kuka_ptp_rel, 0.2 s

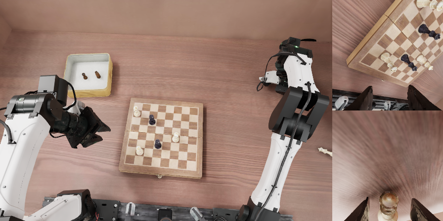R joints -14 152 134 -65 31 -82, 490 -471 19, -4 -52 -85, 90 -39 19, 36. L joints 6 71 59 -74 29 -36, 213 199 171, 13 -46 -88, 66 -62 43, 36. Camera 2 -6 809, 42 3 -90, 7 -100 0

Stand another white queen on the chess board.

R: PTP_REL {A1 0.07, A2 0.22, A3 0.22, A4 -0.01, A5 0.08, A6 0.07}
R: GRIP(35.9)
L: GRIP(35.8)
